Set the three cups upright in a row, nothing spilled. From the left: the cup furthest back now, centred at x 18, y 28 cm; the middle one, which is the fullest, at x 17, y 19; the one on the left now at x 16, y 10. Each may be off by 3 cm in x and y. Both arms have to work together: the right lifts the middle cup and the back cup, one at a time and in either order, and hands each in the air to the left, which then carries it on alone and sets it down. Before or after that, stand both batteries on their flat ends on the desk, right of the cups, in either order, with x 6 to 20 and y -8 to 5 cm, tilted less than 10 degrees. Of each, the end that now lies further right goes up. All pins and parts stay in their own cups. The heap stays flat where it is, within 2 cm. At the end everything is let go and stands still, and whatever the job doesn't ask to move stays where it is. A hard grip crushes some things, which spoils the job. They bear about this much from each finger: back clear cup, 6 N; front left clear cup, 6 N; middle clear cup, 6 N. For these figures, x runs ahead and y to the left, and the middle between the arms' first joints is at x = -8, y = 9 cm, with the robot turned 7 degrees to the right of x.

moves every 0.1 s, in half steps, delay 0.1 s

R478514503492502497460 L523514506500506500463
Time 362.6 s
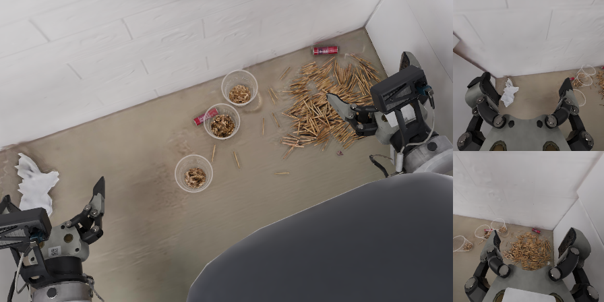C581 R551705315455527585588499547121e608685190 L438704272481527594598496520121e456676135

R458526505487504496460 L547528511497514501463
R427534509481504494472 L575546516496522501475
R412544511477504492491 L588552521497526501493
R401540513477504494500 L596558522497528501500
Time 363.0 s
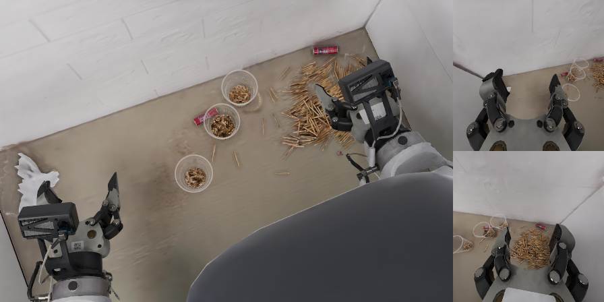C581 R540714316461543581590499544081e601692196 L451712275494529596600498507084e454678138

R401544513475506494500 L595558523496528501500
R398542515475506494500 L595558523496528501500
R398544515475504492500 L595556523497528501500
R399542517475504492500 L595556523497528501500
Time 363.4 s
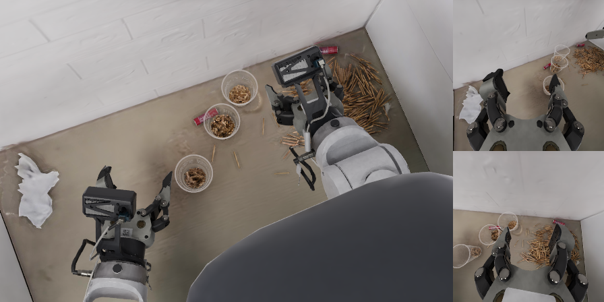C581 R522725318469561573592500539081e584700208 L470724279513531594599499486084e453683145

R400542515475504494500 L595554523497526501500
R418530513480504496500 L575542521497520501500
R438522509487504496500 L558532515498516499500
R466510506494502498500e482502530 L528516509500508500500
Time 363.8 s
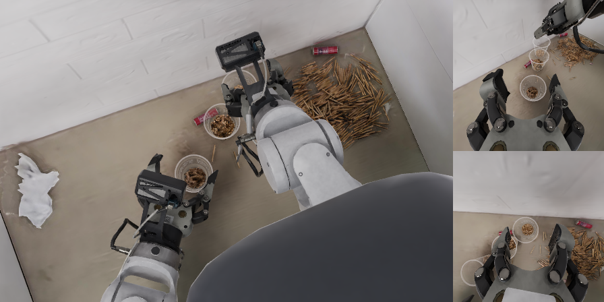C581 R506733321475573564593501536081e570702218 L486734282527534590596499471084e453688152

R485500501e503502518 L509504503
R499498504
hold
hold
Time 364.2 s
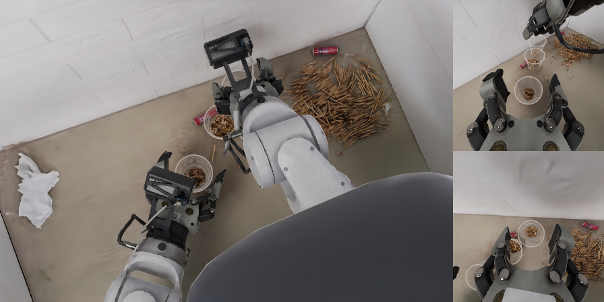C581 R505733321475573563593501536081e569702221 L487734283528533590595499470084e453689153

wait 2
R500516500 L499516502
R501532498 L499534502
R505540497 L498540499
R507540498e517504506 L500536500
R506528500e516504509 L499524502
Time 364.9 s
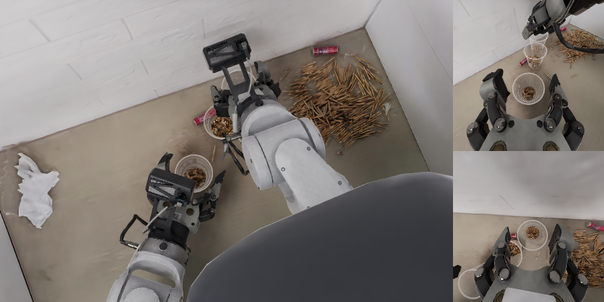C581 R504740321474573563593502535081e570702221 L487741283528533590596499471084e454690155

R504516501 L500516500
R499506502500498500485 L500506500500502500485
R500502500500500500485 L502504501498502499485
R501500503500500500491 L500502500500500500491
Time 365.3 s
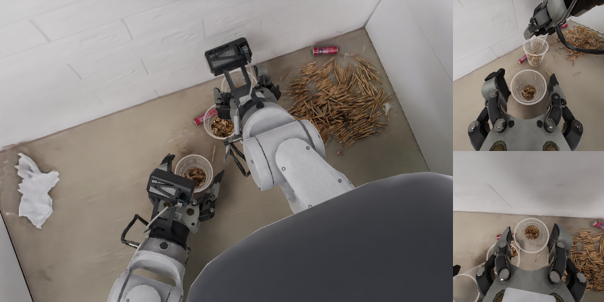C581 R505742321474573563593501536069e571703222 L487743283529533590595499470071e454691156

hold
hold
hold
hold
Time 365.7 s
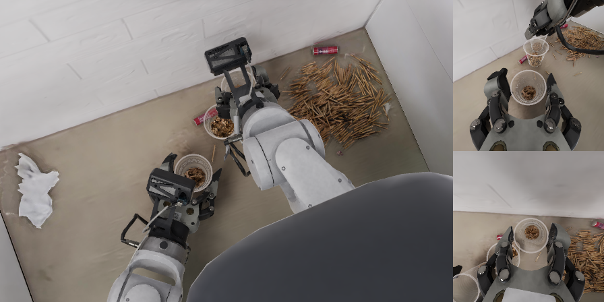C581 R505742321474573563593501536068e571703222 L487743283529533590595499470071e454690155

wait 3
R500494500500500500495 L502484494498500499495
R500488500500500500495 L506466489498500499495
R501462498502500501495 L515468469502504501495
R499442496502500501508 L524482447502506501508
R497456497 L518496458
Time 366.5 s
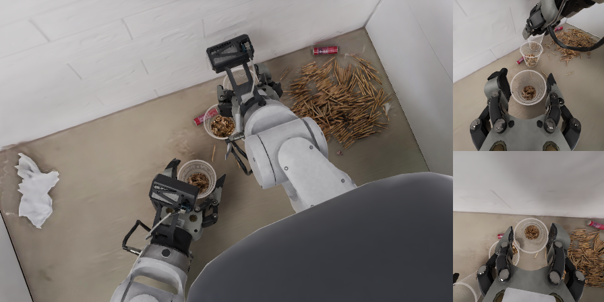C581 R506736321475574563593501536068e571703222 L490739277530534589595499468070e453688151

R494452492502496501500 L518496466
R494438485500494500500 L518496466502502501500
R492422487501494503500 L525500456501506498500
R480446472501480503500 L518510466
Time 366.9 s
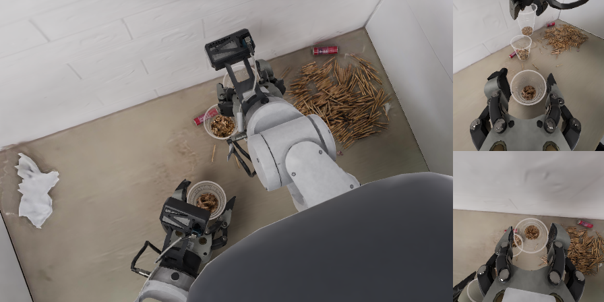C581 R506725318473574561592501539068e572703222 L494739269532534588594498466070e453684146

R468472458503466503500 L512520477
R471494448502464501500 L506522487
R473500449501464498500 L501514496
R470500450501462498500 L499504504502500501514
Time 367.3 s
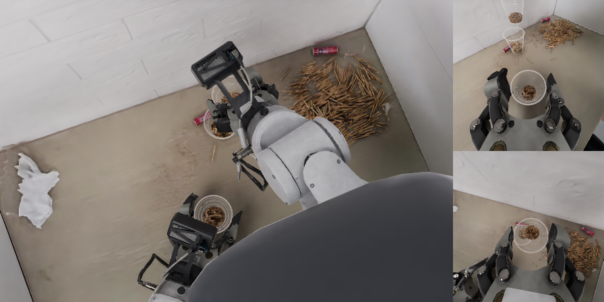C581 R499722309458573553579501561068e576703223 L495743265533534588594498465070e453683144

R470498450500462500500 L499502504499500502514
R471498448500464500500 L499498504500500500509
R472500451500464500500 L501494504
R472500451500462500500 L500480506
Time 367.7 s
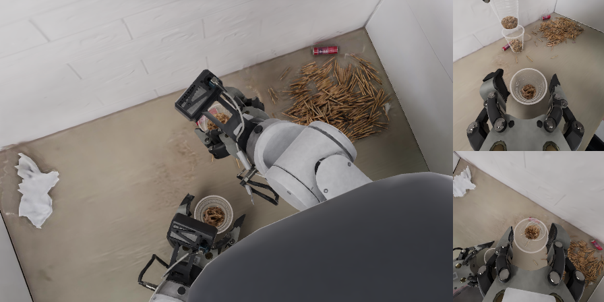C581 R492721299444573539559502581068e581704224 L495744265533534588594498465083e453683144

R473498453500464500500 L499468504
R478496465502474501500 L499452502
R483498475502482501500 L498444499
R490498486500490500500 L484440516512506496495
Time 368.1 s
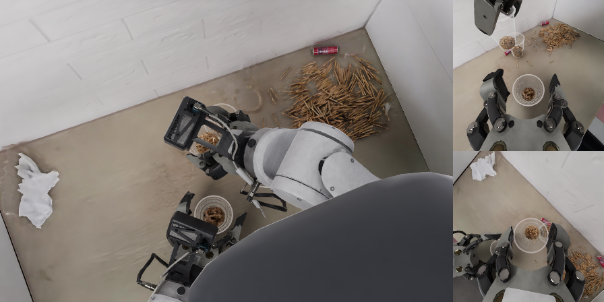C581 R488721292437573528542502591068e583704227 L496735266533534588594498465083e452682143

R497500495 L472450528520508492495
L470470526516504497495
L473486523514506496500
L475492523516508495500
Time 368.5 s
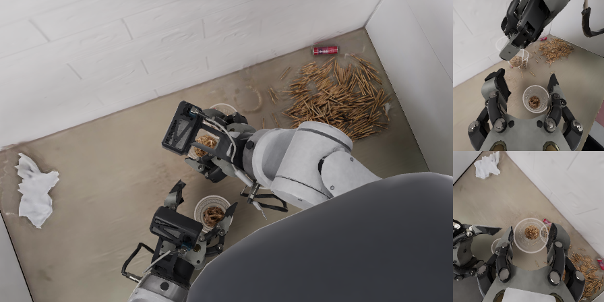C581 R488721291437573527541501591068e583704227 L492728270540521589591497460078e448682145

L470496526516506497500
L478496520512504496500
L482496517509502499500
L485496514507504498500
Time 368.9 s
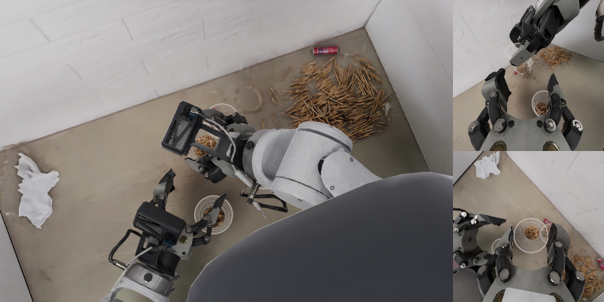C581 R488721291437573527541502591068e584704227 L488727274543512589590498457077e445684149

Re507500511 L487496513507504498500
Re509500511 L483496513507502498500
L485496512508502496500
L485496512507502498500
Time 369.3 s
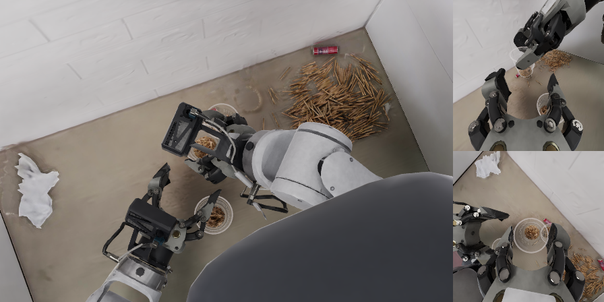C581 R488721291437573526540502591068e584704228 L486727276546506589589498454077e444685151

L491498508
L496496505
L497498501
L497498501
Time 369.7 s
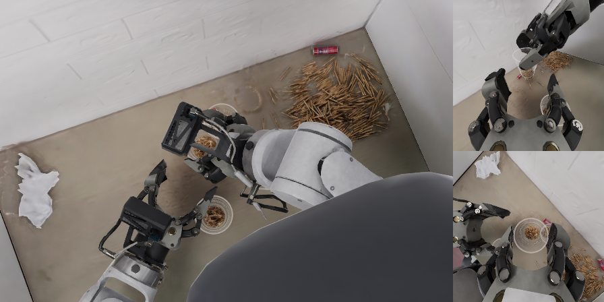C581 R488721291437573527541502591068e585704228 L485727277546505588589498454077e444686153

L497498503
L497498503
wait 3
L506502521
L513504542
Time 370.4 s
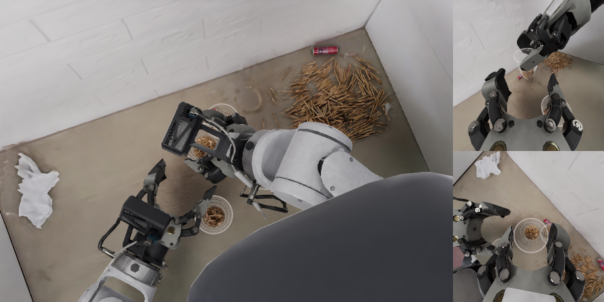C581 R488721291437573527541502591068e585704229 L485727279546505589589499454077e445687155

L526502555
L530502554
L527500545
L522500535
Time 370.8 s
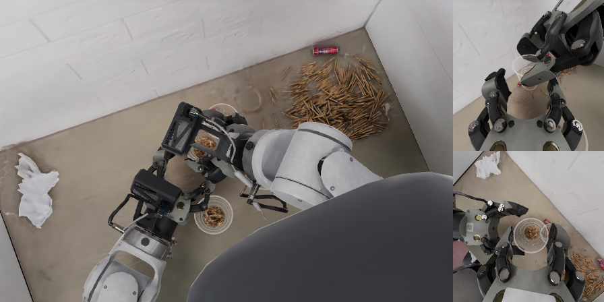C581 R488721291437573527541502591068e585704229 L489727289546505589589499454077e447692161

L516500522
L512500515
L506502508500500500486
L503500503500500500486
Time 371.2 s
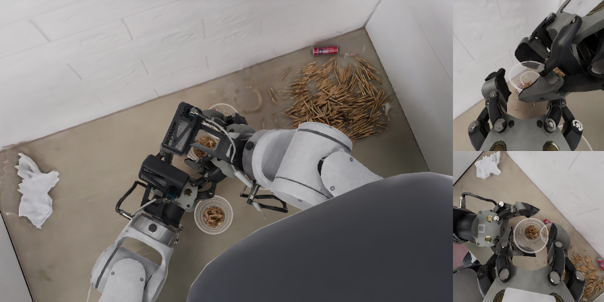C581 R488721291437573527541502591068e585704229 L491727293546505589589499454072e449693165

L504500501500500500491
L502500501
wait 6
L500500500500500500495
L500500500500500500508
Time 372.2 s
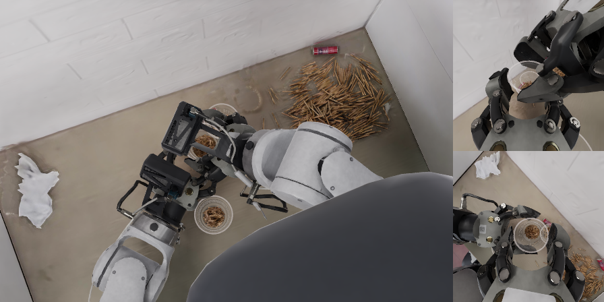C581 R488721291437573527541501591068e585704229 L492728292546505589589499454065e449693165

hold
hold
hold
R500500500500500500514
